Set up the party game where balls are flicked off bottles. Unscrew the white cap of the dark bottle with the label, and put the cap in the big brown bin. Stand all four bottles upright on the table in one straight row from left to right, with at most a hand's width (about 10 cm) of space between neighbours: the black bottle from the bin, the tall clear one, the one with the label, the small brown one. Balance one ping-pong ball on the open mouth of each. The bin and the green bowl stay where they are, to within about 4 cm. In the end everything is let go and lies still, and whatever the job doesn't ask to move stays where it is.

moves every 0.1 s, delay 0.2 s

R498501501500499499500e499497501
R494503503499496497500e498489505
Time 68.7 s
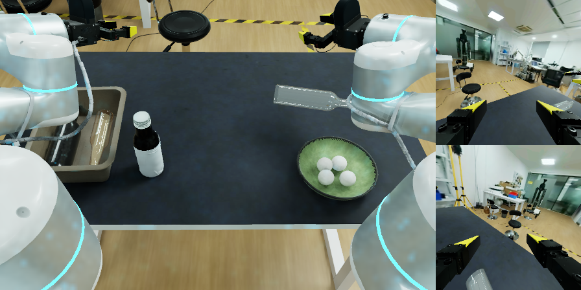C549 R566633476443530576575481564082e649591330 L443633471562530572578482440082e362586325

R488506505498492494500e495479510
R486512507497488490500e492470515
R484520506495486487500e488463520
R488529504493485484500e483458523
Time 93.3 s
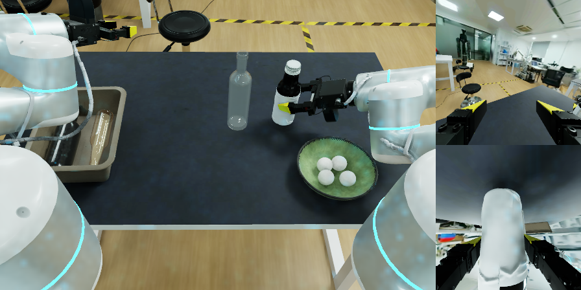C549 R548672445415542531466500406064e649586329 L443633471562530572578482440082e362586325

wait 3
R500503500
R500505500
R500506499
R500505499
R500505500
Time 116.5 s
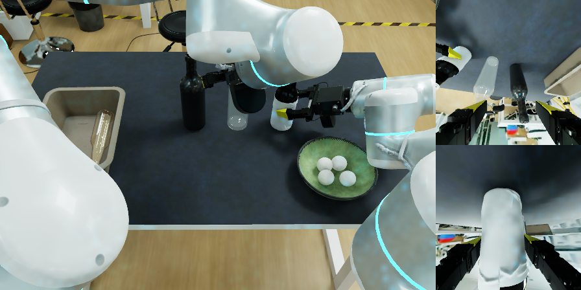C549 R548678445414541531466500406064e648590331 L505637421469572562408494462081e412542368

R502503499
R501503499
R501502499
R502502499
R502503499
R501503499
R502503499
R502503499
R501502499
R502503499 L502500502499500500500e502501502
R502503499 L511502507495499499500e507506508
R501503499 L523504514490498497500e513513515
R502503499 L535505521485497495500e520521521
R502503499 L545505526481497492500e525526525
R501503499 L552506529479498490500e530529527
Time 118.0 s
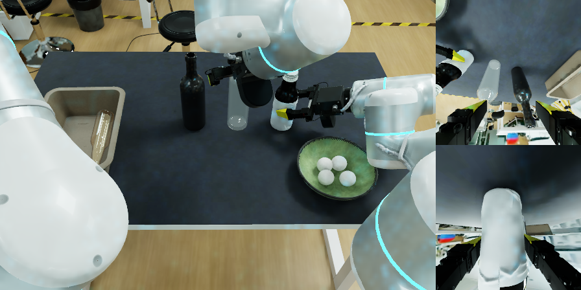C549 R548678445414541531466500406064e648590331 L512638425470581551408491461081e416546372

R501502499 L556506530479498489500e535531527
R502502499 L557507529479499488500e538532525
R502503499 L556506527479500487500e538531522
R501503499 L551505525482499487500e537528518
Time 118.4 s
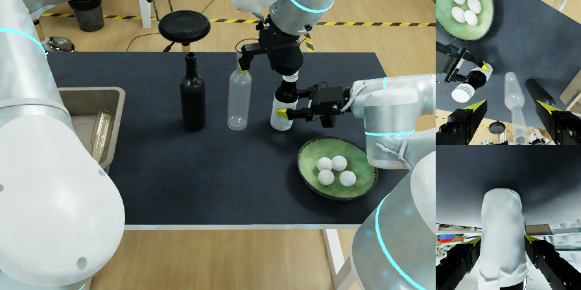C549 R548678445414541531466500406064e648590331 L533639434483596524407492464081e427556381

R502503499 L543505522486499489500e533524514
R502503499 L533505516489500492500e527519510
R502502499 L521505510493500495500e518512506
R502502499 L510504504497500498500e509506503
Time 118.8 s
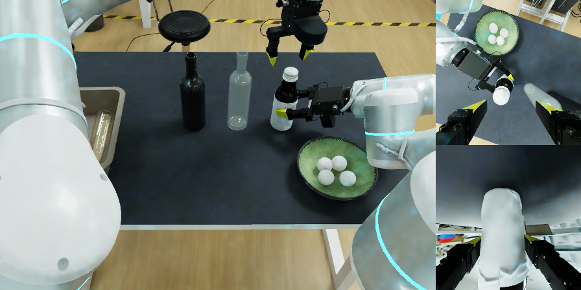C549 R548678445414541531466500406064e648590331 L550639442498600502406499466081e438565386

R501503499 L504502501
R501503499 L502501499
R502503499
R502502499
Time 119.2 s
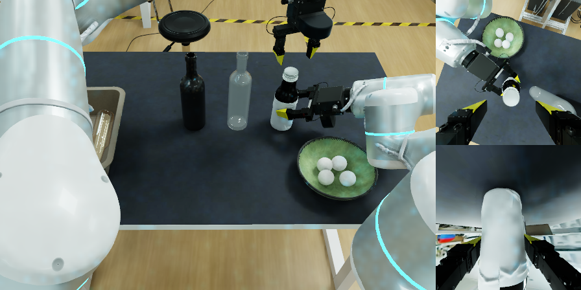C549 R548678445414541531466500406064e648590331 L552640443500600500406499466081e441567387

R502502499
R501503499
R501503499
R502502499
R502502499
R501503499
R501503499
R502502499
R502502499
R501503499 L500504500500500500473
R501503499 L499508501500500499473
R502502499 L499509500500500499485
R502502499 L497507500
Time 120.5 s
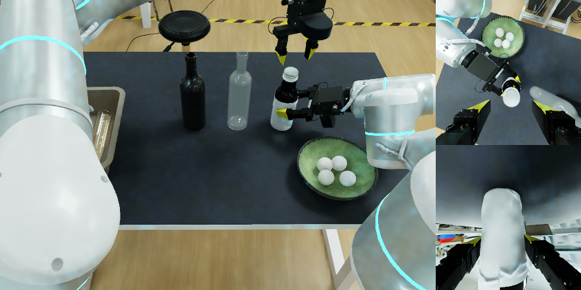C549 R548678445414541531466500406064e648590331 L553641444501600500406500466057e441567387

R501503499 L499506500
R501503499 L500505500
R502502499 L499506499
R502503499 L500505499
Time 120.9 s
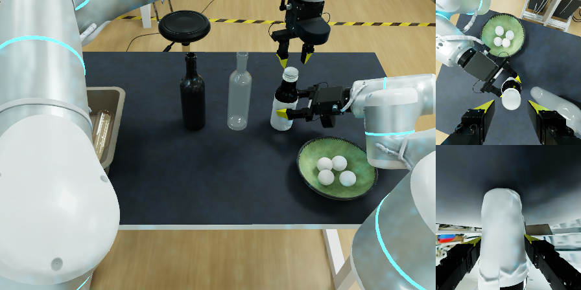C549 R548678445414541531466500406064e648590331 L552644444500600500406500466055e441567387

R501503499 L499505499
R502502499 L500503500
R502502499 L500503500
R501503499 L501503500
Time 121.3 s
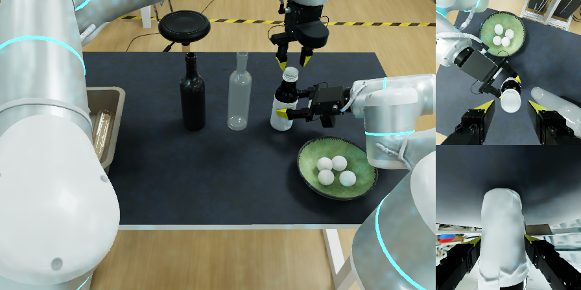C549 R548678445414541531466500406064e648590331 L552646444500600500406500466055e441567387

R501503499 L501504499
R502502499 L500505499
R502502499 L500505499
R501503499 L500505499
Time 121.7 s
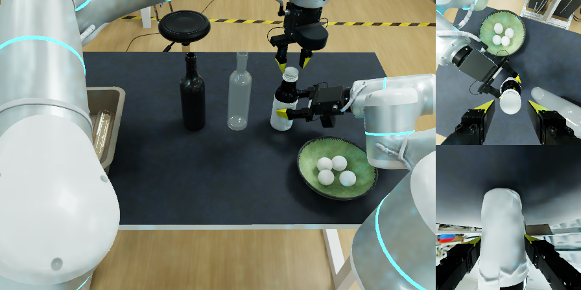C549 R548678445414541531466500406064e648590331 L552647444500600500406500466055e441568387

R501503499 L501504499
R502502499 L501504499
R502502499 L501505499
R501503499 L501503499500499500460
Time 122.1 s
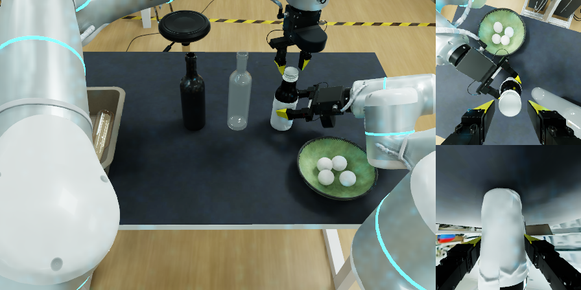C549 R548678445414541531466500406064e648590331 L552649444500600500406500466055e441568387

R501503499 L500502499500499500460
R502502499 L500501499500500500460
R502502500 L500501499500500500462
R502503500 L500501499500500500462
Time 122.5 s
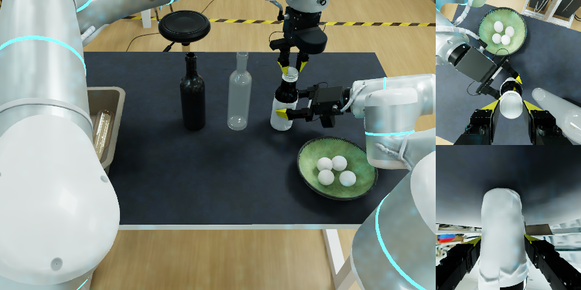C549 R548678445414541531466500406064e648590331 L552649444501600500406500466039e441568387

R502503499 L500501499500500500462
R502502499
R502502500
R502502500
R502502499
R502502499
R502502500
R502502500
R502502499
R502502500
R502502500
R502502500
R502502500
R502502500
R502502500 L500500500500477500490
R502502500 L500500500500454500490
R502502500 L500500501499449501490
R502502500 L500500501499449500490
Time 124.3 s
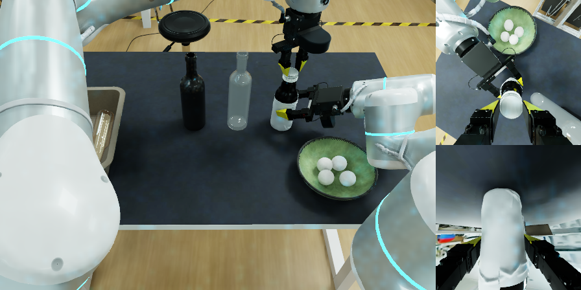C549 R548678445414541531466500406064e648590331 L552649443501600500425501434039e441568387

R502502500 L501500501500450500490
R502502500 L500500502500449500490
R502501500 L500498502500464500490
R502501500 L500497502500480500490
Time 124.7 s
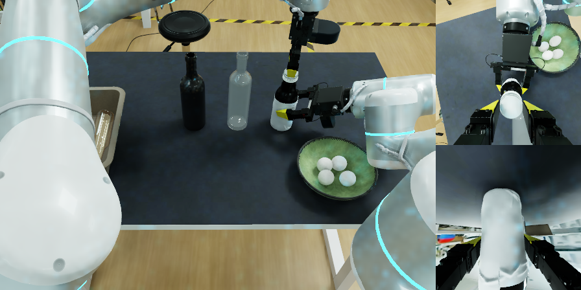C549 R548678445414541530466500406064e648590331 L552650443501600500497500400039e442568387

R501502500 L500497502500482500490
R502502500 L500496502500481500490
R502502500 L501495502500481500490
R502502500 L501494502500482499490
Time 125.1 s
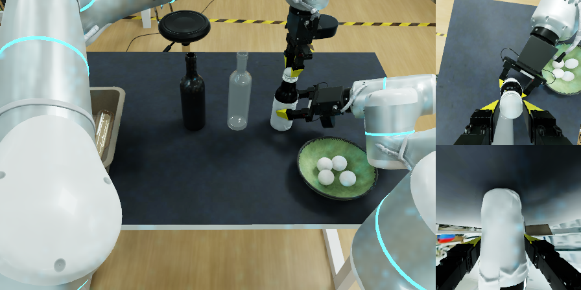C549 R548678445414541530466500406064e648590331 L552649443500600500527500404039e442568387

R502502500 L501495503500466499490
R502502500 L500496503500451499490
R502502500 L500497503500449500490
R502502500 L499499503501449500490
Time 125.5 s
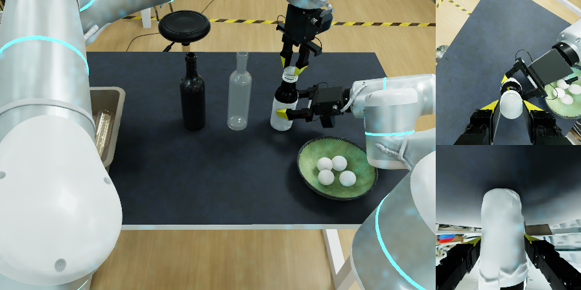C549 R548678445414541530466500406064e648590331 L552648443500600500573500431039e442568387

R502502500 L500493503501473500490
R502502500 L499487503500496500490
R502502500 L500482503
R502502500 L501481504
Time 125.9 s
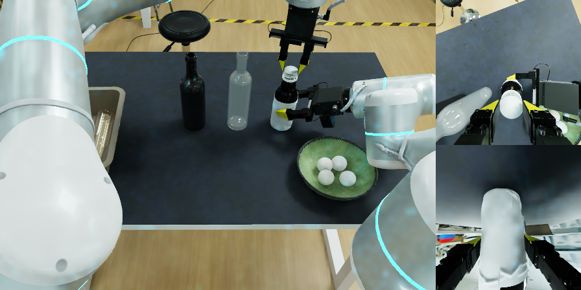C549 R547678445414541530466500406064e648590331 L552647443499600500595501469039e441567387

R502502500 L502480505
R502502500 L502480505
R502502500 L501485505
R502502500 L501491506
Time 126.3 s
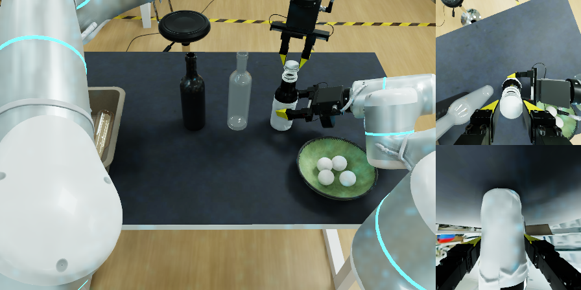C549 R547678445414541530466500406064e648590331 L552642442498600499595501469039e441567387

R502502500 L500495505
R502502500 L500495505
R502502500 L500495504
R502502500 L500495504
R502502500 L500497503
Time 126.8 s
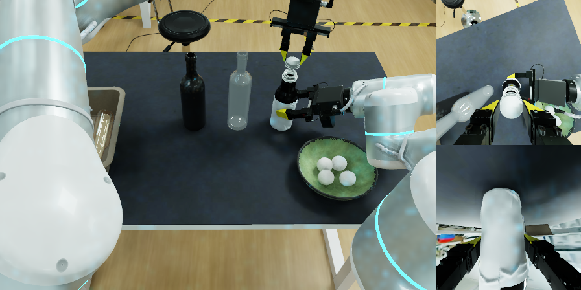C549 R547678445414541530466500406064e648590331 L552641443499600500595501469039e441566387

R502502500 L500498502
R502502500 L501498502
R502502500 L501499501
R502502500
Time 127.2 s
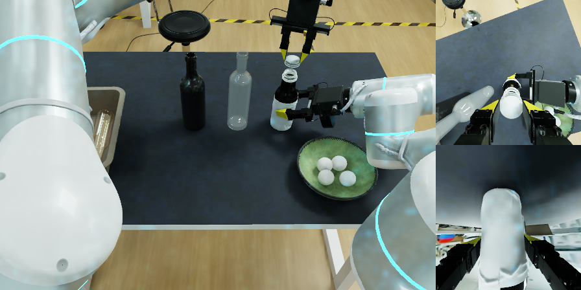C549 R547678445414541530466500406064e648590331 L552640444499600500595501469039e441566387

R502502500
R502502500
R502502500 L492500504501499500490e493497498
R502502500 L468498518504493500490e478491494
R502502500 L432496536507484502490e457484486
